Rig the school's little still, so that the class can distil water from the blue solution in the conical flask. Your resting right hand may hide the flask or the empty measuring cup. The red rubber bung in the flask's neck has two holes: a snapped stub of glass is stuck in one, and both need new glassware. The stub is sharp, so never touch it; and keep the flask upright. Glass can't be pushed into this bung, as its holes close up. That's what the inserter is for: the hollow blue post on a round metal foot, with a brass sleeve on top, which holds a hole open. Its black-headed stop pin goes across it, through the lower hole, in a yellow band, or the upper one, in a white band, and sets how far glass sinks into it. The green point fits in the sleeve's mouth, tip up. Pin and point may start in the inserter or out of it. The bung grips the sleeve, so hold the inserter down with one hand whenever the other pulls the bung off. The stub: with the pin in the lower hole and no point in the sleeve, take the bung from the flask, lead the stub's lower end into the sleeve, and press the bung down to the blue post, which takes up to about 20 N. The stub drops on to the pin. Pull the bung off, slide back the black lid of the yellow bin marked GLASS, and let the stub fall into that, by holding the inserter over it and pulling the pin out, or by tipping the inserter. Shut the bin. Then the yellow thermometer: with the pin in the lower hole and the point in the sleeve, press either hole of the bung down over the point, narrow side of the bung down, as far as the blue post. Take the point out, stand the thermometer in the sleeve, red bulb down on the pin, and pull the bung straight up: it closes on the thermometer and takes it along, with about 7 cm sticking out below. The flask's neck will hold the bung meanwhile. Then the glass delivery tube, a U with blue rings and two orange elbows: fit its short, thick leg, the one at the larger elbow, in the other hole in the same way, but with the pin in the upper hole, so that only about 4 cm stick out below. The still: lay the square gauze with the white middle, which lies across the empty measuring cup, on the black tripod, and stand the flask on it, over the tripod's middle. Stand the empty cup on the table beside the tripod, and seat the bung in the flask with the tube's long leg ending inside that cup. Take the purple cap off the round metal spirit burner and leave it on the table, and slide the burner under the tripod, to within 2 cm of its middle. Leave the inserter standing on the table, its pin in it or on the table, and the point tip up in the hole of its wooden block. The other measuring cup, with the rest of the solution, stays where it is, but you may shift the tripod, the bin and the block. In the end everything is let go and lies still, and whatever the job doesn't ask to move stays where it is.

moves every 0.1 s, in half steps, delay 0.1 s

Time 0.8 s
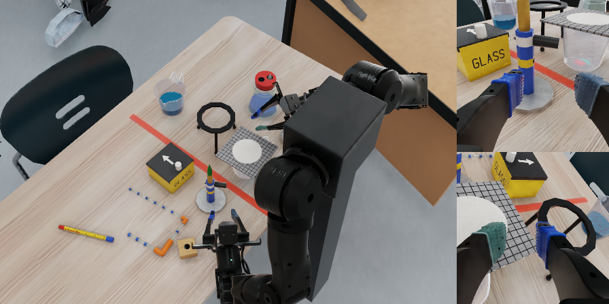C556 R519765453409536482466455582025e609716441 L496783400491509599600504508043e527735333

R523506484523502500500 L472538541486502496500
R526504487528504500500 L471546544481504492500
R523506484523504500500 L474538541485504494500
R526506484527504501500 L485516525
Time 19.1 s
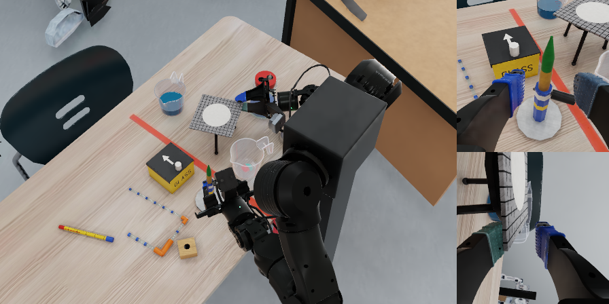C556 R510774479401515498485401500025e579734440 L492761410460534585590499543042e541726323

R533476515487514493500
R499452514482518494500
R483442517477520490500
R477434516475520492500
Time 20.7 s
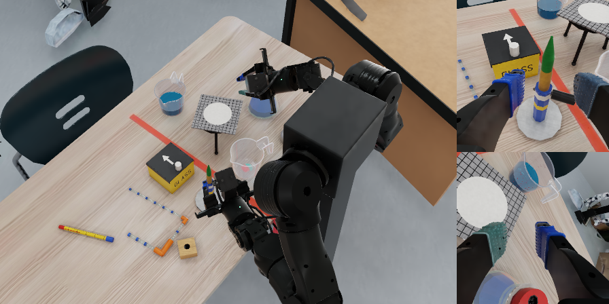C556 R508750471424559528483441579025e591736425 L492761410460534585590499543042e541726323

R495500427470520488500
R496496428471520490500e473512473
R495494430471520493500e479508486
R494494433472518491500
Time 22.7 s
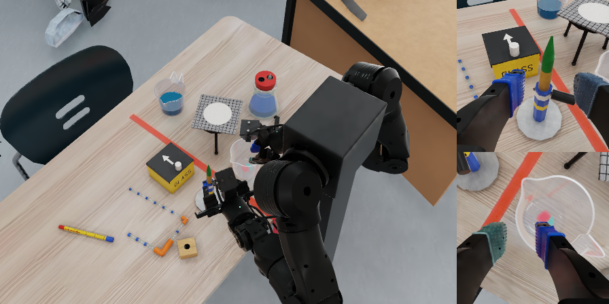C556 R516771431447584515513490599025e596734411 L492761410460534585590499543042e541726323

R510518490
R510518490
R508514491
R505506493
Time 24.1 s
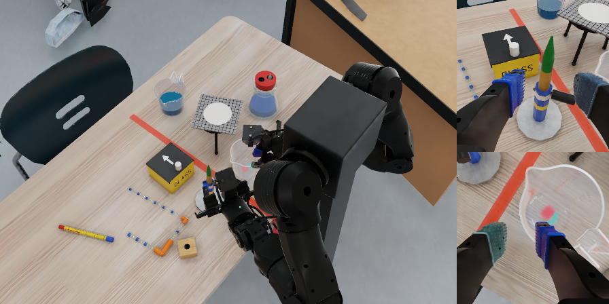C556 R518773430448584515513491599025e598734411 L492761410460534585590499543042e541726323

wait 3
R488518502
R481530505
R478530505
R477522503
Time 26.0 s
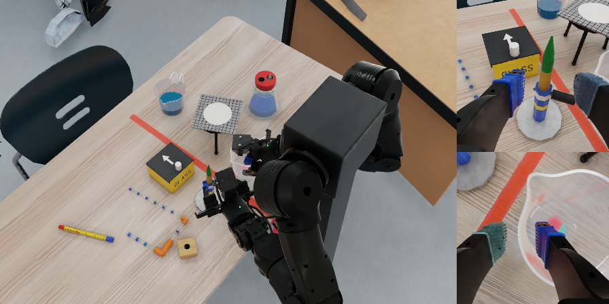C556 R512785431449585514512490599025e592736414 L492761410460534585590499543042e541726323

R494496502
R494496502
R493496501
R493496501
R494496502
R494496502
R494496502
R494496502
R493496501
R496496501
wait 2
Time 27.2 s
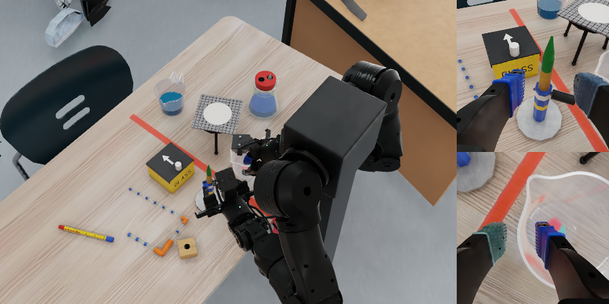C556 R512784431449585514512491599025e592736414 L492761410460534585590499543042e541726323

R497498500498500501474 L500500500500500500488
R497498500498500501474 L500500500500500500488
R498500501500500500488 L500500500500500500493
hold
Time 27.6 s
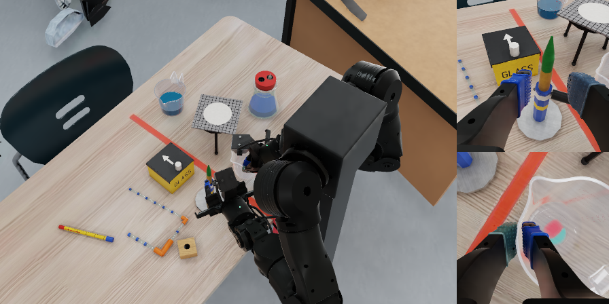C556 R512784431448585514512491599004e592736414 L492761410460534585590499543030e541726323

hold
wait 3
R498476501
R500454500
R493430501501494504496
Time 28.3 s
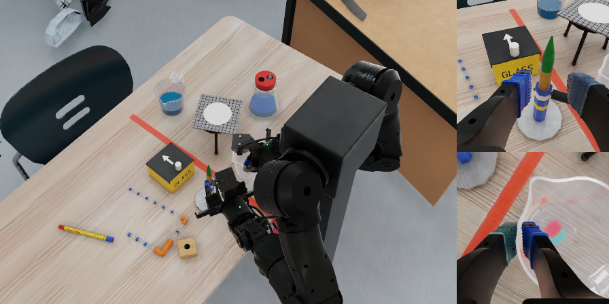C556 R512781431450585514512491599004e592737414 L492761410460534585590499543030e541726323

R494422499501488504496
R495434504503490503496
R498436507503488503496
R499430506501482502496
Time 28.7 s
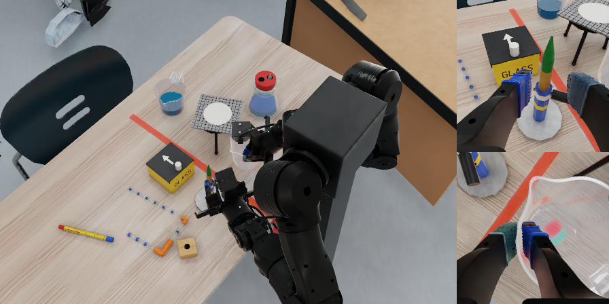C556 R512768430449585508503492600004e589737417 L492761410460534585590499543030e541726323

R496420508503482503496
R493420511505484503496
R489422509504482505496e467464663
R488430507501484504496e471434699
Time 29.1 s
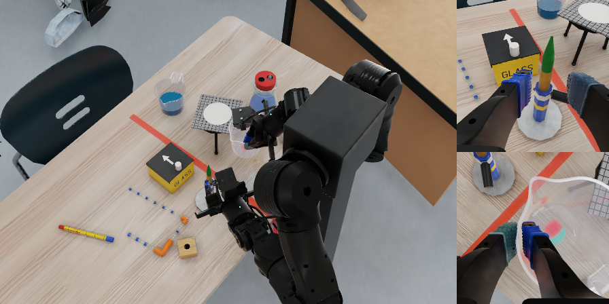C556 R510752429446584499490495599004e583736429 L492761410460534585590499543030e541727324

R484450531510486497496 L494506521
R463458525504488499496 L486512543
R466472525504494502496 L487506539
R464492529e471468537 L488502530
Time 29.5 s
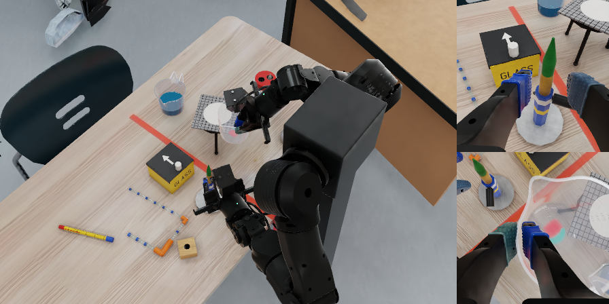C556 R504743435445584499482489598004e575726453 L490763414460534585590499543030e540730327

R451500532e464468532 L489506524
R440496544 L489506527
R441502538 L492502519
R436502532 L498500510
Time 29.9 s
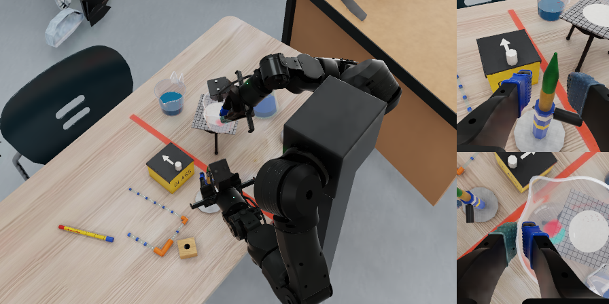C556 R494742441446584499481490598004e568721458 L488764418459534585590499544030e538732330

R437502536e455466521
R435500534e456460522
R437502543
R436504539
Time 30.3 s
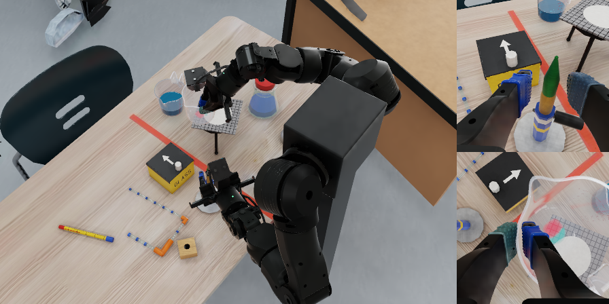C556 R481742449446584499482489598004e559716460 L488764418459534585590499544030e538733330

R435506534
R437506536
R444510533e456474497
R458528524e469484494
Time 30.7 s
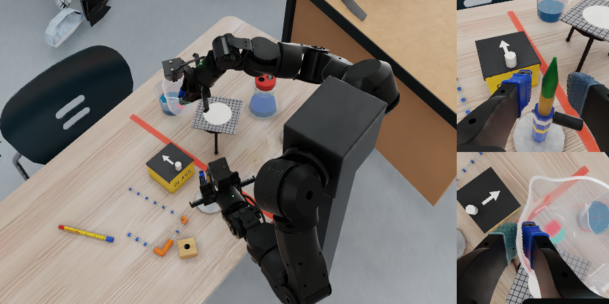C556 R468743456446584498481490598004e550713459 L488764418459534585590499543030e538733331

R471544518
R482548512
R491530505
R500528500
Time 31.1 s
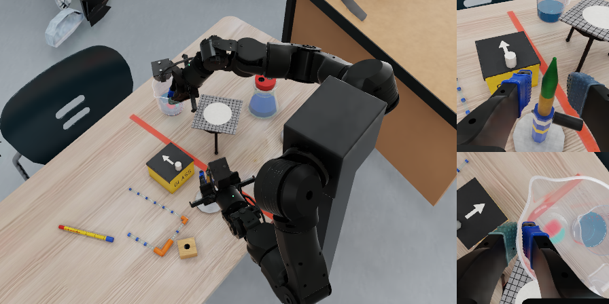C556 R463749459446584499482490598004e546712457 L488764418459534585590499543030e538733331

R500530497
R502536496
R502530496
R502522496
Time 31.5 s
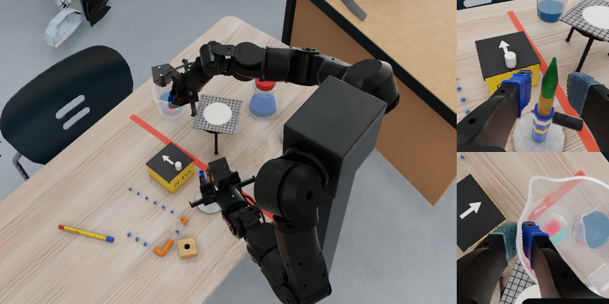C556 R463754459446584499482490598004e546713457 L488764418459534585590499543030e538733331

R502522496
R501522494
R502522496
R502518496
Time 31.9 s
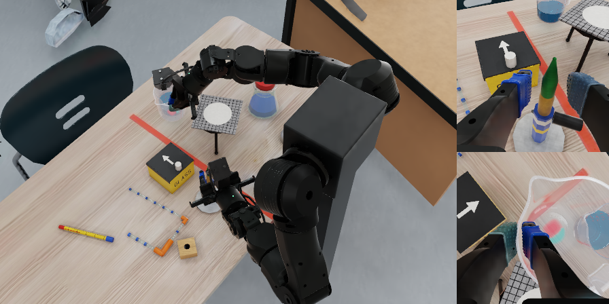C556 R463757459446584499482490598004e546714456 L488764418459534585590499543030e538733331

R502512496
R501508494
R501506494
R502506496
R502506496
R502508496
R502508496
R502506496
R502506496
R500506497
R500506497
R502506496
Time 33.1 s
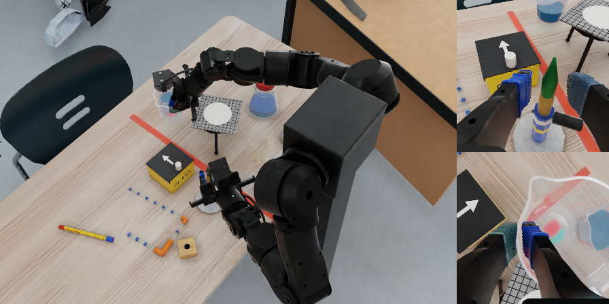C556 R463758459446584499482490598004e546715456 L488764418459534585590499543030e538733331

R501504494
R502504496
R502506496
R502506496
R502506496
R502506496
R502506496
R500504497
hold
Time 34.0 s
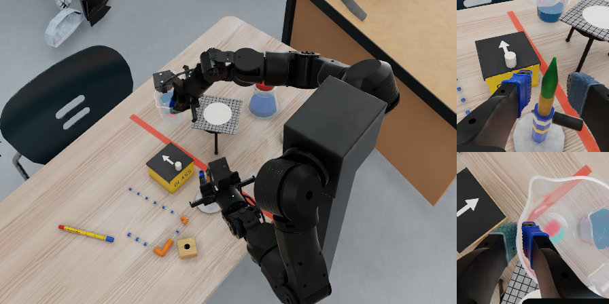C556 R464758459446584499482490598004e546715456 L488764418459534585590499543030e538733331

hold
hold
R500522497499488498496 L500500500500500500470
R500544497499476498496 L500500500500500500470
R505560503500486497496 L500500500501500502484
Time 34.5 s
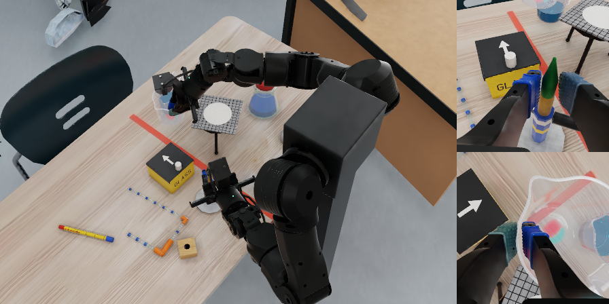C556 R463762458446584493472490596004e546715455 L488764418459534585590499543012e538733331

R507562505 L500500500500500500489
R503560497 L500502500500500500489
R502558499 L500500500500500500489
R503560500
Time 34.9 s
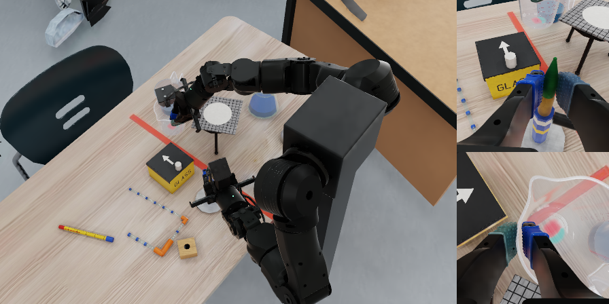C556 R463773458446584493471490595004e544717452 L488764418459534585590500543012e538733331

R504562502
R504550502 L500490497
R504538502 L499480496
R510520502 L497466497
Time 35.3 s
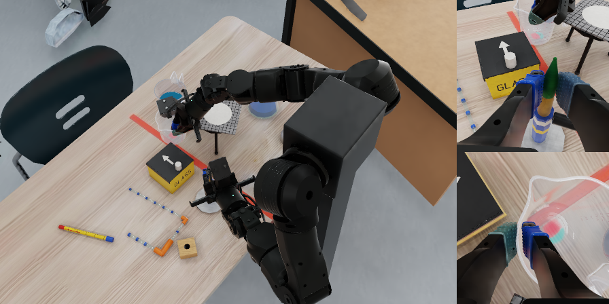C556 R463783458446584493472490595004e542719449 L488763418460534585590499543012e538733330

R517512502 L497460497
R513504503 L497454493
R508502507 L497450490
R504502505 L488486469
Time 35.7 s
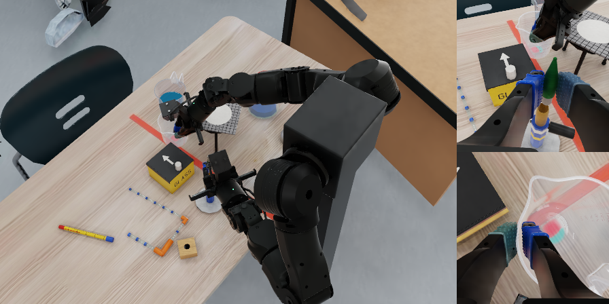C556 R465784458446584492471491595004e543720449 L488755418460534585590499543012e538731328

R504502505 L480522450501504502490
R504502505 L478552435494504499490
R503502503 L477552434494504499490
R504502505 L478548438
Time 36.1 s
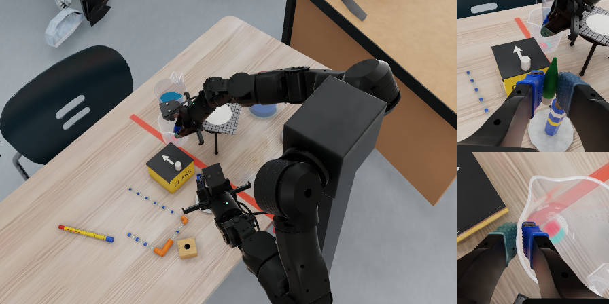C556 R465784458446584492471491595004e543720449 L484760408461532586591498541012e536727323

R504502505 L477550436496504501490
R504502505 L486532460
R503502503 L484530459
R503502503 L482532453500504500490
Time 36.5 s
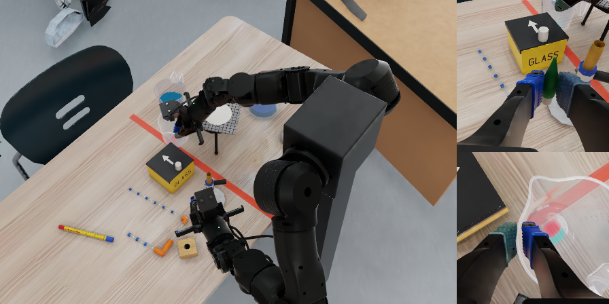C556 R465784458446584492471491595004e543720449 L481767399463533587592499539012e534725320

R504502505 L474548436
R504502505 L482528458
R504502505 L481524464498504501490
R503502503 L482524465
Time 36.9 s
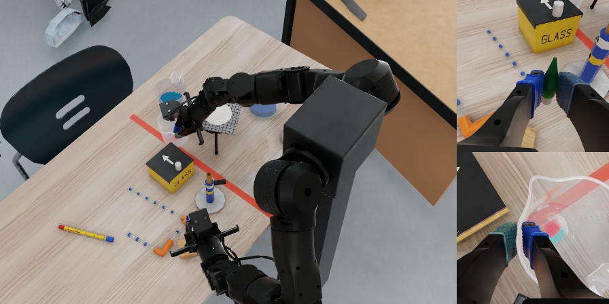C556 R465784458446584492471490595004e543720449 L478774390465533588593498538012e531724319

R503502503 L479532458
R504502505 L484524467
R504502505 L488518476500504500490
R504502505 L493518488500502500490
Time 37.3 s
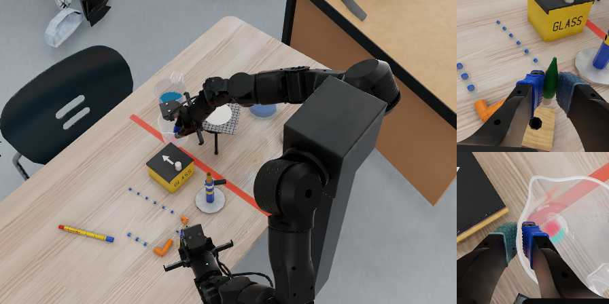C556 R465784458446584492471490595004e543720449 L475780383465534587593499537012e528725320

R504502505 L493516495
R504502505 L496514498500498500490e487502503
R503502503 L497512500500496500490e488502502
L497512500
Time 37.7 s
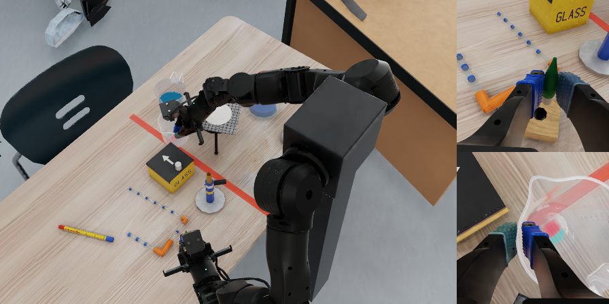C556 R465784458446584492471490595004e543720449 L476783383465535587592498538012e526726321

L493510498500498503490
L493512498500496503490
L496506498
hold
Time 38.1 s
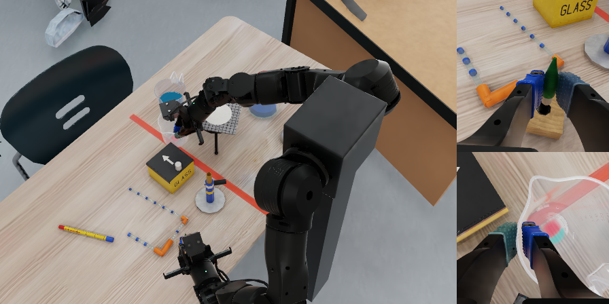C556 R465784458446584492471491595004e543720449 L475786382463535586592499540012e525727322

hold
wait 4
L496506501503498500490
L496514501
L500518503502498499490
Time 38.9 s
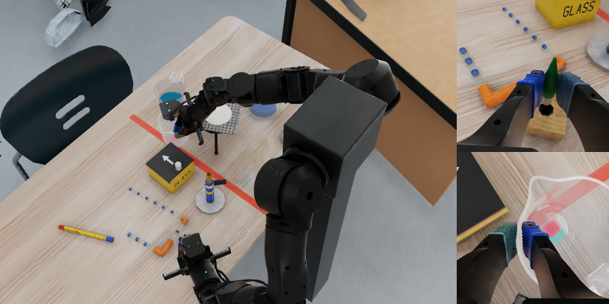C556 R465784458446584492471491595004e543720449 L474786382462534586591500541012e525728323

L503516503502496499490
L501516502
L501518502
L501516502
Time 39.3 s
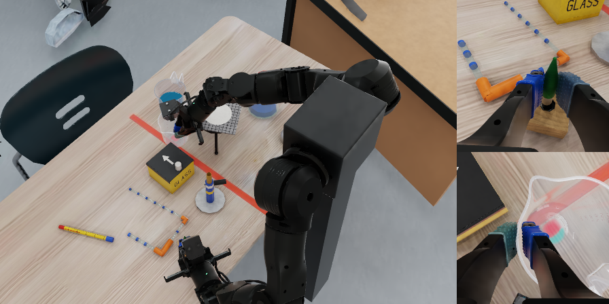C556 R465784458446584492471491595004e543720449 L474790382460533586591499542012e524730325

L503516503500498500490
L501514502
L503514503
L501514502
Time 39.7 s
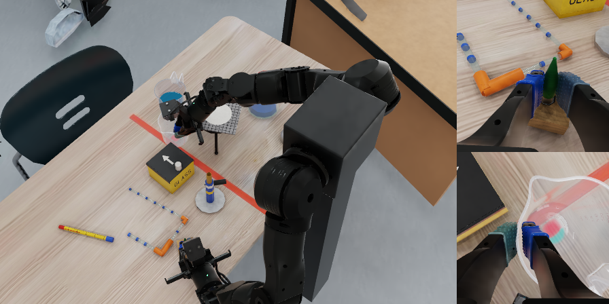C556 R465784458446584492471491595004e543720449 L474792382459533585590499543012e524732327

L501512502
L501506502
hold
hold
